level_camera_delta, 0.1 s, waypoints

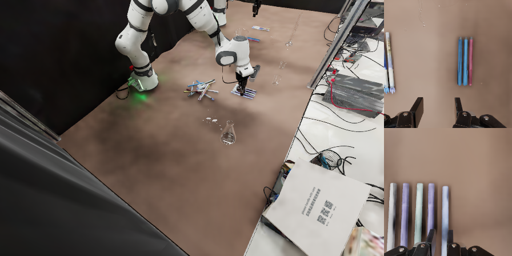R 266 810 858, 16 98 -8, -50 1 -87, 18. L 477 659 1618, 0 100 0, -55 0 -84, 43. Camera 840, -7 81 59, 100 8 0

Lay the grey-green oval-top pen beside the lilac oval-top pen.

R478441512499490504501 L500500500500499500501
